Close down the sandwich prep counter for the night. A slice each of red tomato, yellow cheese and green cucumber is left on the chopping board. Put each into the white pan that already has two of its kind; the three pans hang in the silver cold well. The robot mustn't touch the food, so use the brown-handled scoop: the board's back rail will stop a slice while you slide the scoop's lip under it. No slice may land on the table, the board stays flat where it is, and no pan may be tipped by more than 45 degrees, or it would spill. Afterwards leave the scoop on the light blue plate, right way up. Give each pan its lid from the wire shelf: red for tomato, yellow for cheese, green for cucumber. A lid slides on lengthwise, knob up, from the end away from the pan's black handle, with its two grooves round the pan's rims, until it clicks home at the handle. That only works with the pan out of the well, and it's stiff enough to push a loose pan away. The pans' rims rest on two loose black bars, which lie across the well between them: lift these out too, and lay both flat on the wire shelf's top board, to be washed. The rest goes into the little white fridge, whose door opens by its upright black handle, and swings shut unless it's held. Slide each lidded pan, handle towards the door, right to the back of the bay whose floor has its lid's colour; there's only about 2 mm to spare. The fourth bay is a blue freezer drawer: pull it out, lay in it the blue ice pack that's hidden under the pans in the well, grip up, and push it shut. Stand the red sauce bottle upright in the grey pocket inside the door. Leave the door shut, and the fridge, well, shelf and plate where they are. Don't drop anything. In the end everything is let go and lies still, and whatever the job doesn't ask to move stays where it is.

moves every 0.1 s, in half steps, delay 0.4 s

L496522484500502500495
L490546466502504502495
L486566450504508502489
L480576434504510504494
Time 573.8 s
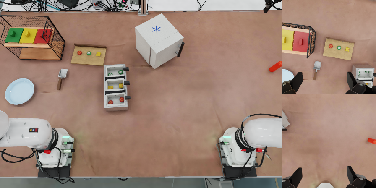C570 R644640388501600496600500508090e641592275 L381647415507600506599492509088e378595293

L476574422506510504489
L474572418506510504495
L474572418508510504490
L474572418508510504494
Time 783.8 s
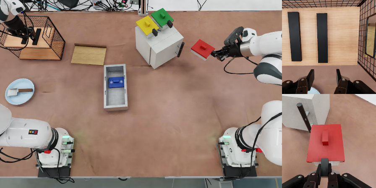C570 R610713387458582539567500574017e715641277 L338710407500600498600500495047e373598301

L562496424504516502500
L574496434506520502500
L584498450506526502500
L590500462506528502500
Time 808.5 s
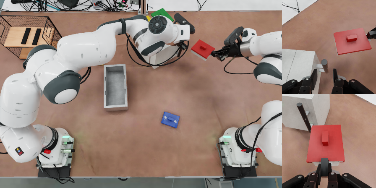C570 R610713387458582539567500574017e715641277 L559700396546581537563500422035e431626311

L496498498
L496498498
L496498498
L496498498
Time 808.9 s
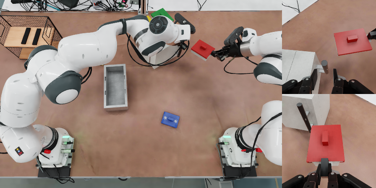C570 R610713387458582539567500574017e715641277 L559701397546581537563500422035e431627311

L496498498
L506516508500500500495
L516532516500500500495
L518532518502500498495
L524540524
L528540526
L530536526
L532530524
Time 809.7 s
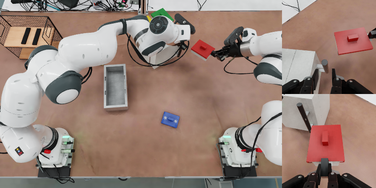C570 R610713387458582539567500574017e715641277 L559702397545581537563500423030e432627311

L530526522
L528520518
L526518516
L524518514
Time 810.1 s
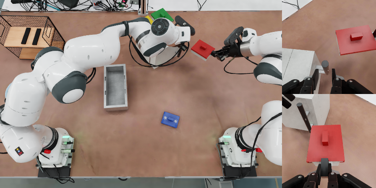C570 R610713387458582539567500574017e715641277 L561707399545582537564500423030e434632313

L522518514
L520518510
L518514508
L514510506
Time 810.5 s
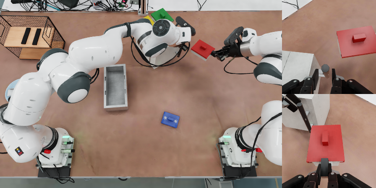C570 R610713387458582539567500574017e715641277 L563710401545581537564500423030e436636314

L512506504
L512504504
L510504504
L510506502
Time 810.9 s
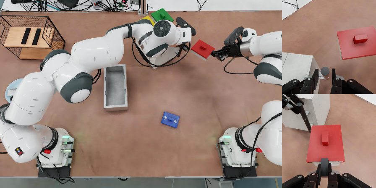C570 R610713387458582539567500574017e715641277 L564712402545581537564499423030e437638315

L508506502
L506506502
L504502504
L502498504
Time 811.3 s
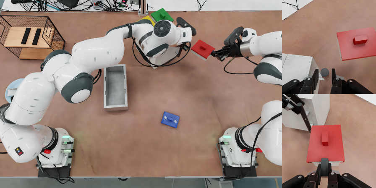C570 R610713387458582539567500574017e715641277 L565712403546581538564499423030e437639315

L500498502
hold
hold
hold
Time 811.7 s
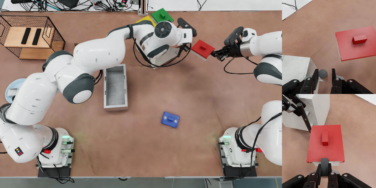C570 R610713387458582539567500574017e715641277 L566713403546580538563500422030e438641315

L498498498500500500469
L498500498500500500469
L498500500500500500472
L498498498500500500482
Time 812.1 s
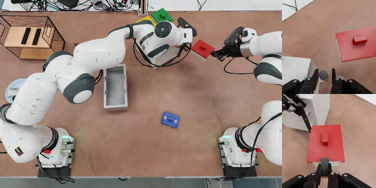C570 R610713387458582539567500574017e715641277 L566713403546580538563501422030e438641315

L498498498500500500482
L498500498500500500482
hold
hold
